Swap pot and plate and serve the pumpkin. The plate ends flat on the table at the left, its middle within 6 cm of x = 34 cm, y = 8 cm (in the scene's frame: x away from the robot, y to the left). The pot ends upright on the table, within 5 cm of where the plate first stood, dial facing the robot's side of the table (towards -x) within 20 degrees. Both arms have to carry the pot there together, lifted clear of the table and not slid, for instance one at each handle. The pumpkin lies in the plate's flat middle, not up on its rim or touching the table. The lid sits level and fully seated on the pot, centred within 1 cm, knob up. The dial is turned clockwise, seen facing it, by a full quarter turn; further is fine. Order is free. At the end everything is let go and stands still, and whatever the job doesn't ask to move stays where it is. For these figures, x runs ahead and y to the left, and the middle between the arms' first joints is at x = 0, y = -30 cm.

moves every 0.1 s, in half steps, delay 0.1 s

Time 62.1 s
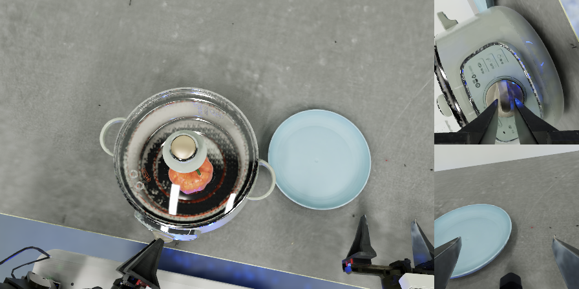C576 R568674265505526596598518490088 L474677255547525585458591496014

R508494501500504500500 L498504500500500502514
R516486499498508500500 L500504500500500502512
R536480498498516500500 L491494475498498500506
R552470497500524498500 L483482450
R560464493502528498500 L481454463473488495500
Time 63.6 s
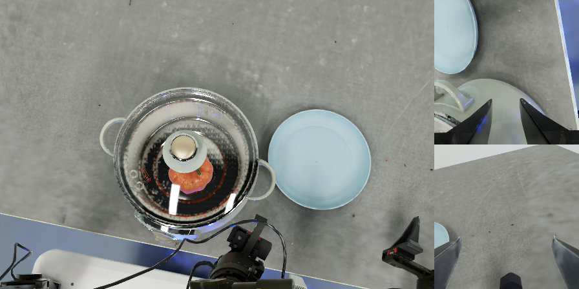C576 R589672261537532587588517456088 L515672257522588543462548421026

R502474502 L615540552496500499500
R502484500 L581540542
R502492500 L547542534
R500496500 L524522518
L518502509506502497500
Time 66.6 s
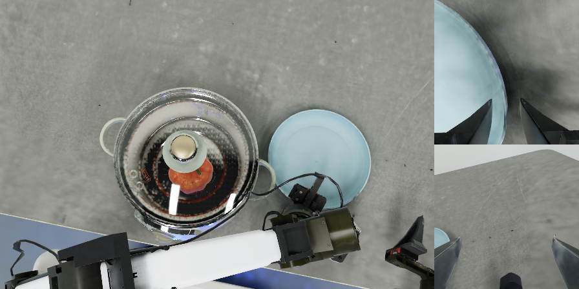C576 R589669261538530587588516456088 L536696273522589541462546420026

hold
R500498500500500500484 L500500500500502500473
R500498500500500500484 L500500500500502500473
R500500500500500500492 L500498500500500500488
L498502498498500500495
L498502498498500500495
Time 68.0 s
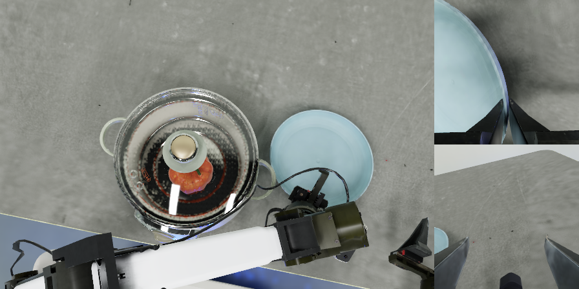C576 R589669261538530588588516456073 L537683274522590538462544418004

L511360539506500499496
L485372543507496503496
L455386545505494505496
L419410547505490505496
L395432550505486503496
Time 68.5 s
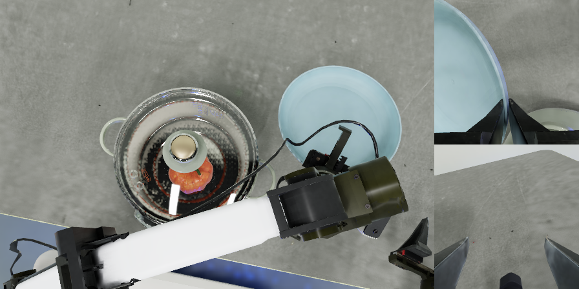C576 R589669261538530588588516456073 L532654283521590539465544418004

L383450548504484499496
L380458546508484497496
L384462545507484495496
L387462547507484495496
R474494505498490498500 L385464547508484497496
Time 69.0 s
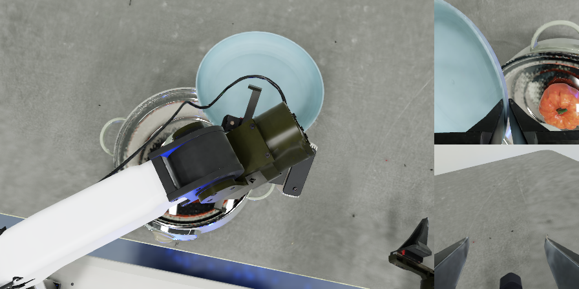C576 R589669261538530588588516456073 L501646293514590540476543413004

R449486509497480496500 L382464546508484497496
R415472515495468495500 L380466546508484497496
R395464517495460493500 L378466546510486498496
R385464517493458493500 L377476541508486499496
R386466519490458492500 L377486537508486499496
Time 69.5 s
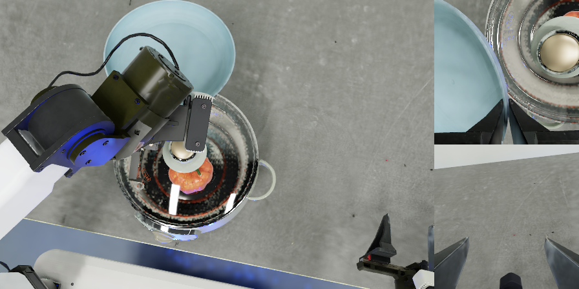C576 R566664264511533594598510485073 L469641302508590543490543410004

R384462521492458491500 L379506526508486499496
R380458522495456493500 L381522517508488501496
R378456522495456495500 L389542504508490501496
R376456522495454493500 L398556496510490500496
R372456523495452493500 L410570488510492498496
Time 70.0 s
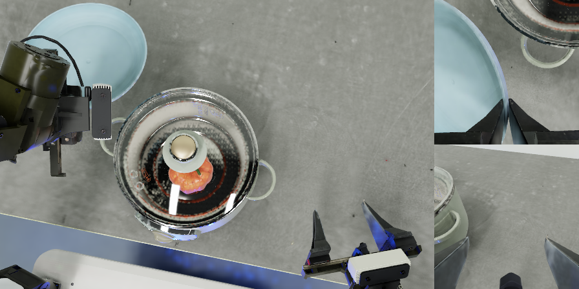C576 R536656268478541588597503523073 L439652301502591542502542409004

R370458522495450493500 L420576486510494498496
R367458520495450493500 L426580483510496500496
R367458520495448493500 L426580483513496502496
R375462519495450493500 L435580487513496502496
R381470516493452493500 L442576492513498502496
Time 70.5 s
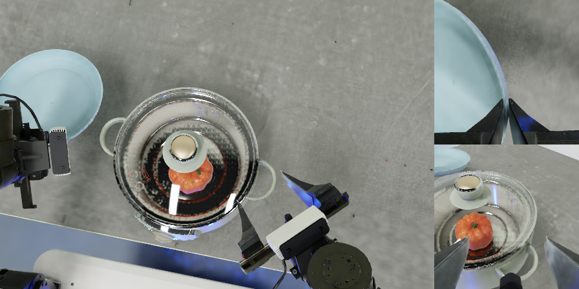C576 R506646273449548571581498559073 L420676292500591542509542410004

R410492518495468495500 L466560504513500502496
R437512524497482496500 L484544515513502502496
R471510518498494500500 L496516521513502502496
R485496507 L497496519511500502496
R494490503 L497486519509500503496
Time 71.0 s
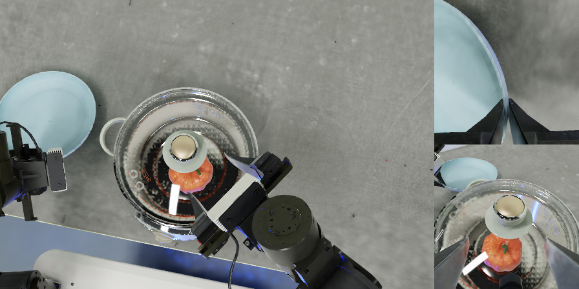C576 R493648277441553561571498570073 L416688290501590544509543410004

R494492503 L497486515507500503496
R494494503 L496486513507500503496
R496494503 L497484515509500503496
R496496503 L496488513507500503496
L497492509
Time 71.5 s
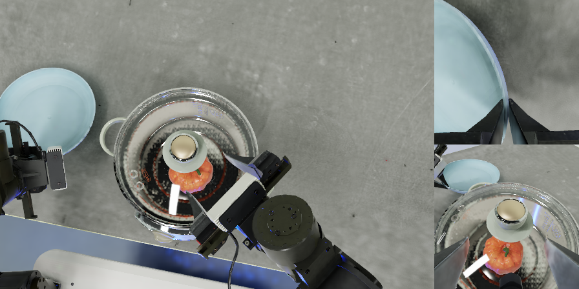C576 R492647277440552561571499570073 L416687292500589546509545411004

L499496504
hold
hold
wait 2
R490508514 L500516500
R479516528 L500534500
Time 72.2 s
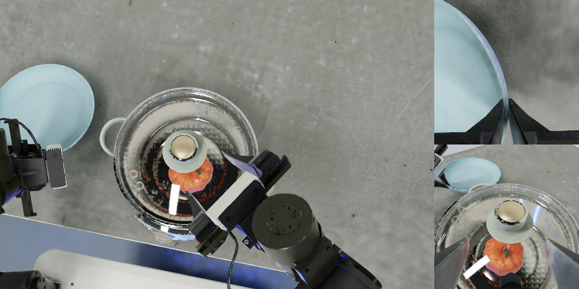C576 R492646278440551561571499570073 L416687293500588547509547412004

R472522536502502500500 L499546496
R472524536 L499546496
R473518531 L500536500
R475516529 L499530496
R476518525 L500524490
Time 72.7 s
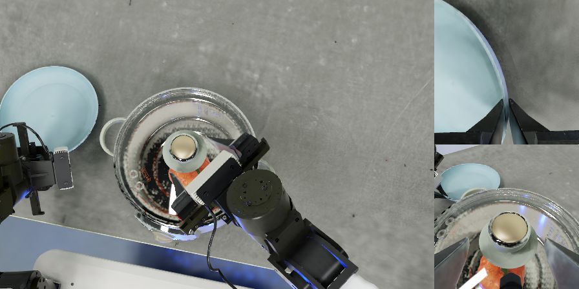C576 R485653286441552561571499570073 L416694294499587549509549413004

R478518524 L501520486494500499496
R488510514 L501518482492500499496
R497504505 L501516482492500499496
L501516482492500499496
L501516482492500499496
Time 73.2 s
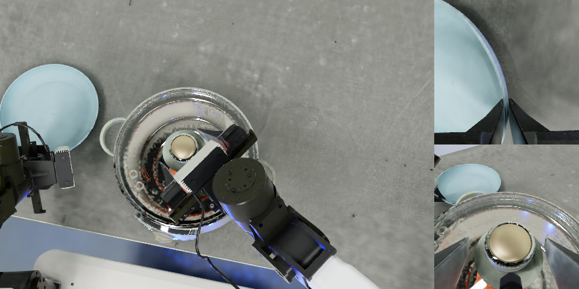C576 R482655289440552562571499570073 L415694295499586550509550414004

L501514482492500499496
L501514484492500499496
L501512484492500499496
L501512486494500499496
L500510488
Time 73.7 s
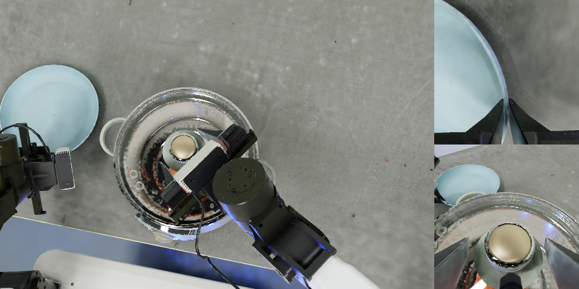C576 R482655289441552562572499570073 L415695294499587549509549413005

L501506494
L501504494
L501504494
L501504494
L501504496
L501504496
L501504496
L501504496
L501502496
L499502496
L499502496
L502502498
hold
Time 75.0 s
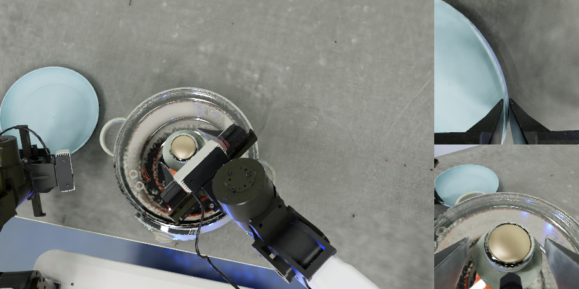C576 R482655289441552562572498570073 L415696293500587549508549413005

hold
R500500500500500498460 L500502498498500500523
R500500500500500498460 L500502498498500500523
R500500500500500500460 L499496506502500502515
R498498498498498500460 L500494510
R498498498498498500460 L500494510
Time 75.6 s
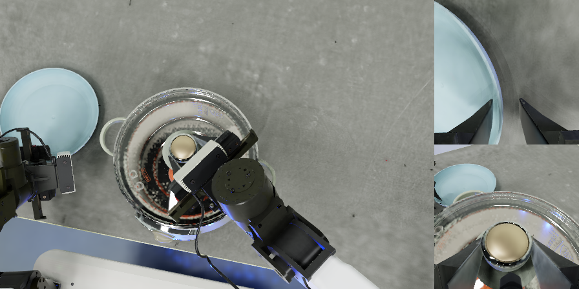C576 R482655289442552563572498569045 L416697292499589546509546411025

R498498498498498500460 L500494510
L500494510
L499494508
L499494508
R496492501 L499494508
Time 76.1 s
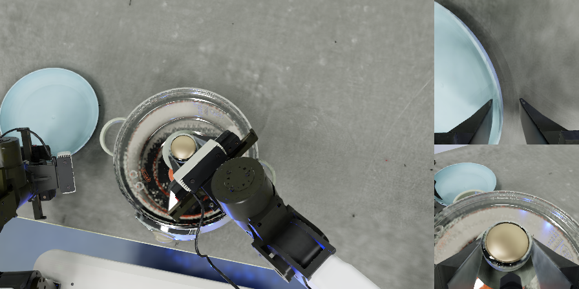C576 R482655289442553562572498569045 L416697292499589546509546411025

R494486503 L499494508
R493476505 L499494508
R491468506 L499494508
R489450508505500505490 L499494508
R489430508507502507490 L499494508
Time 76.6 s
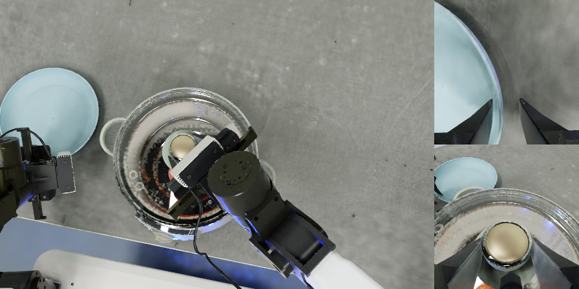C576 R482655289443557559571498570045 L416697292499589546509546411025

R504412513510502510490 L501468496
R522400518512502512490 L505442483504500499500
R568420537512504510490 L532408486499490494500
R603444550514504508490 L559380499500480490500
R622462555513504506490 L577376498496468487500
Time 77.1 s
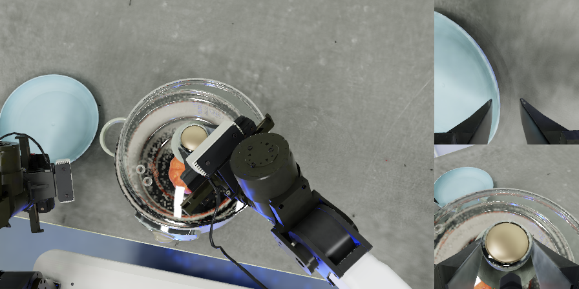C576 R493644292441556558571501570045 L422685284501593536513536408026

R621472551513502504490 L584382495491464485500
R612468545511498506490 L595388499491464485500
R609466543513496506490 L604392503493466485500
R612466545515496503490 L611398508496466487500
R610462547515494503490 L618402509497468484500
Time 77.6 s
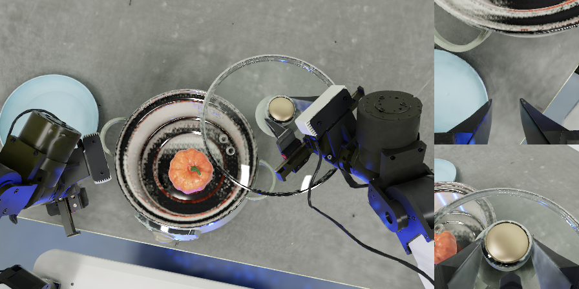C576 R525645303444557559574502568045 L445662278501598519536517408026

R586462539515494503490 L626414512499468482500
R562466527515494503490 L634422512496468478500
R523468512513492504490 L637436516496470476500
R499468508513492504490 L637446516495470474500
R489466506513492504490 L605478520500478478500
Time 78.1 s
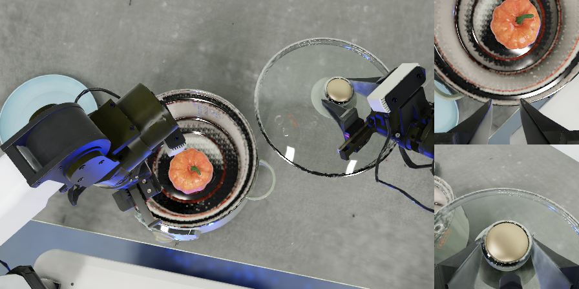C576 R540645308444557560574502568045 L474648277505600507556503417026

R491466506513494504490 L573508521505486483500
R491468508513496504490 L543504527512492486500
R493468507513496504490 L533492526514496485500
R493472507513496504490 L527484526514500485500
R497480505509498503490 L525484526514500485500
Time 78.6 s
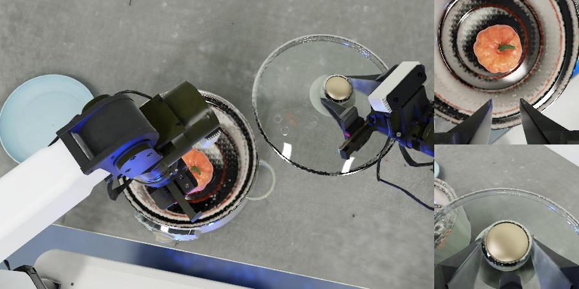C576 R538642308441554561572500569045 L480651277506600504562499421026

R498490502 L525484526514500485500
L525484526514500487500
L520486521512502490500
L513490514509502494500
L507494507506500497500
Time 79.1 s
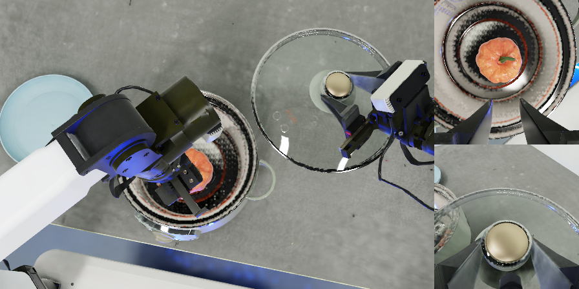C576 R538641308441552561572500570045 L483650279511599508562500421026

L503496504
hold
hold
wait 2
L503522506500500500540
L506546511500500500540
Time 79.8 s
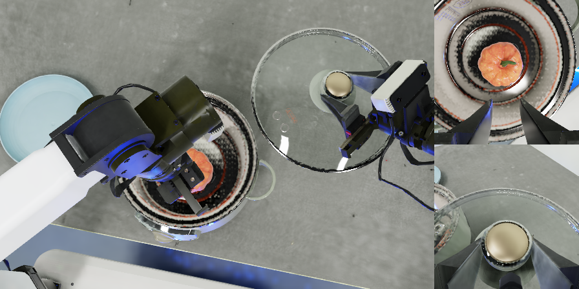C576 R538640309441552561572500570045 L484650280512599510562500421040

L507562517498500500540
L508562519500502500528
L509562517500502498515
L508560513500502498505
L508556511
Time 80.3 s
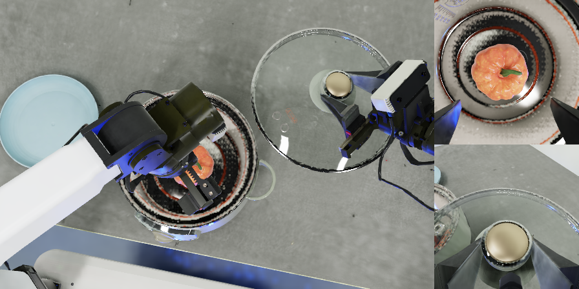C576 R538640309441552561572500570045 L485665284512599510562501422086

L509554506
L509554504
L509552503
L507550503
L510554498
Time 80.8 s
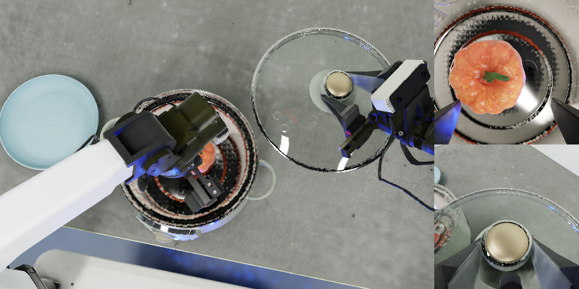C576 R538640309441552561572499570045 L485675287511598514563504422086

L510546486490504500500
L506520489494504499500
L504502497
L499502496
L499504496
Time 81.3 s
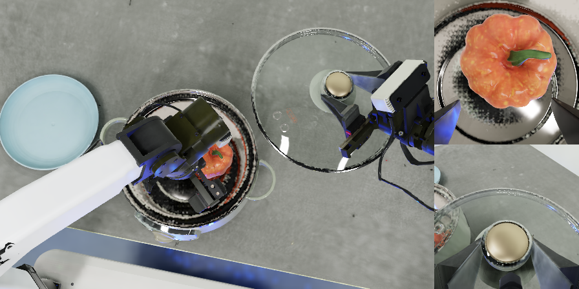C576 R538640309441552561572499570045 L487680286512599511562501421086

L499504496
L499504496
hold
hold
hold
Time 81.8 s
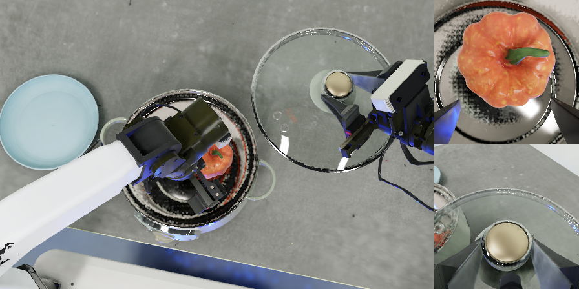C576 R538640309441552561572499570045 L487681285512599510561500421086

hold
R519500507
R541500515
R552504517 L512500508500508502500
R545510512 L524502518502516502500
R518508501496494501490 L533500523502520502500
R501504494496494503490 L533496523504522501500
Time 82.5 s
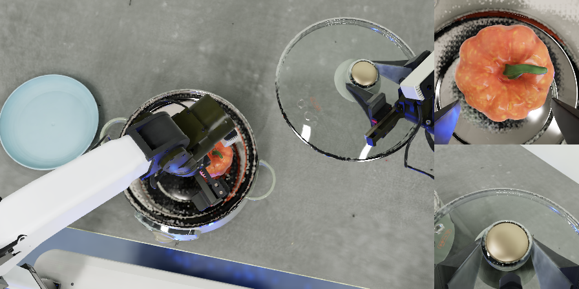C576 R549640313444553563574497568045 L490681288512599509555501417086

R492504491499494504490 L530496521502522502500
R493504493499494504490 L528498519502522502500
R495504495 L516498511502514502500
R495506495 L507498503
R497506494 L502496500
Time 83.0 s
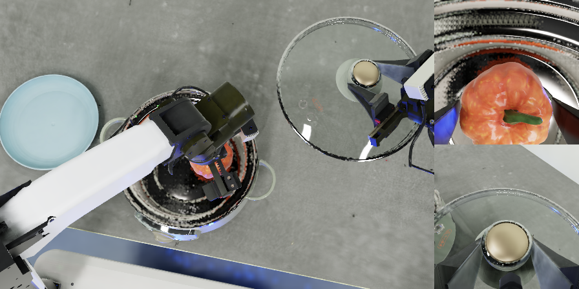C576 R548640312441552562572498569045 L495681291512599509544503410086

R499506496
R499506496
R500506498
hold
hold
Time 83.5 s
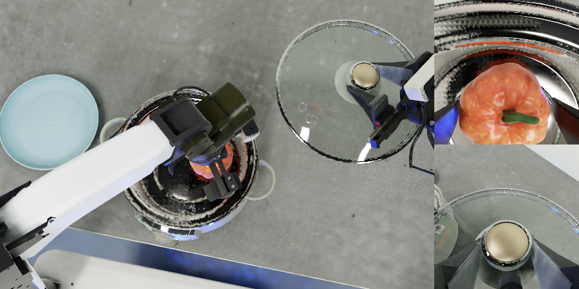C576 R548640312441552561572499570045 L495681291512599509544503410087

hold
hold
L500500500500500500460
L500500500500500500460
L500500500500500500460
L500500500500500500460
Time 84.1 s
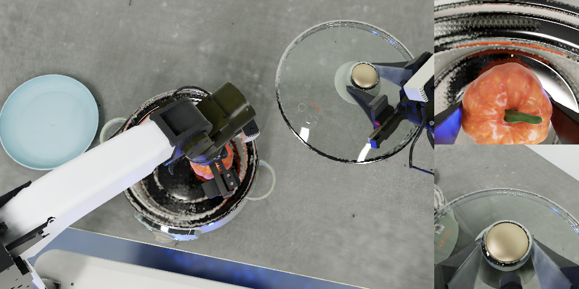C576 R548640312441552561572499570045 L495681291512599509544503410077

L500500500500500500460
hold
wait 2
L500472500
L500444500
L481416506500496500490
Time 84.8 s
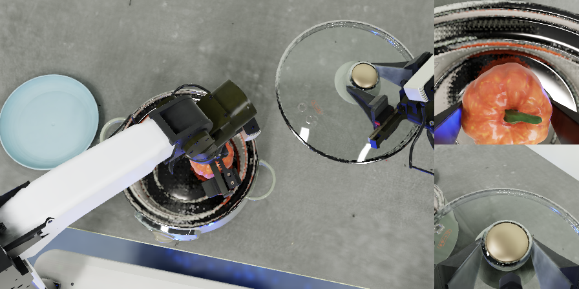C576 R548640312441552561572499570045 L496676292513599509544503410077

L457404508498494502490
L420410517498488502490
L396424521498486502490
R474500492500500498490 L383440527498482502490
R448500483 L381448528498482500490
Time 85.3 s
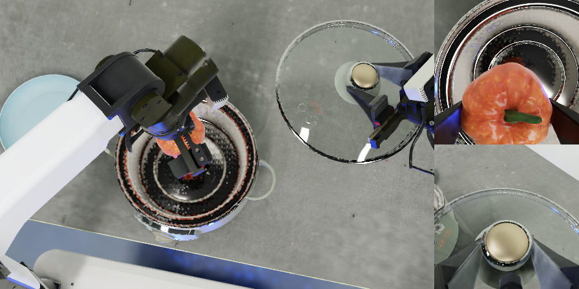C576 R547641311441552561572499570045 L478656298511599512553504415077

R413496471498502498490 L377472530498480498490
R397492468 L375488531498478498490
R388494467500506498490 L378514532498476498490
R389496469501508496490 L382532532498474498490
R389494469501510496490 L386546533500478498490
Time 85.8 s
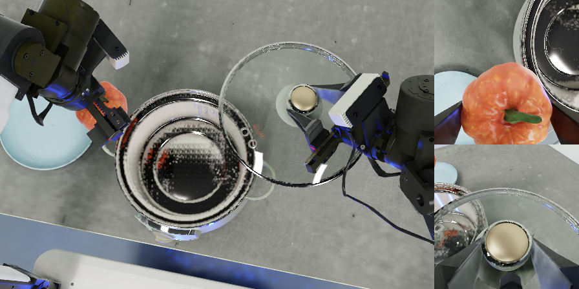C576 R520642301439555557568501573045 L446655306508599512570503429077

R391492471501512496490 L390552534502482498490
R391490473504512497490 L396562533502486498490
R390490477504512497490 L400570532504488497490
R397492482506512497490 L414580530504490497490
R404492485506514499490 L428584527504492497490
